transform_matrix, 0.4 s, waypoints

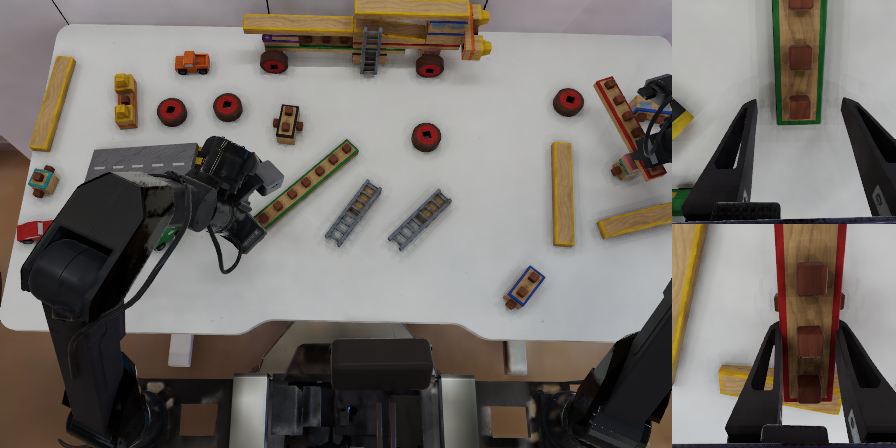R 419 -479 84, 25 8 -96, 33 -94 1, 31. L 303 175 43, 18 -19 -96, -73 -68 -1, 53. Camera -1 33 954, 32 0 -95, 0 -100 0
right matrix: 0.909 0.333 0.250 0.419 0.323 -0.943 0.081 -0.479 0.263 0.007 -0.965 0.084; gripper: 0.031
left matrix: 0.658 -0.730 0.185 0.303 -0.705 -0.683 -0.189 0.175 0.264 -0.006 -0.964 0.043; gripper: 0.053

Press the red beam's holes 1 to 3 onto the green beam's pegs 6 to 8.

right matrix: 0.912 0.331 0.244 0.419 0.321 -0.944 0.081 -0.484 0.257 0.004 -0.966 0.078; gripper: 0.000
left matrix: 0.664 -0.727 0.174 0.301 -0.705 -0.686 -0.180 0.177 0.250 -0.004 -0.968 0.021; gripper: 0.054
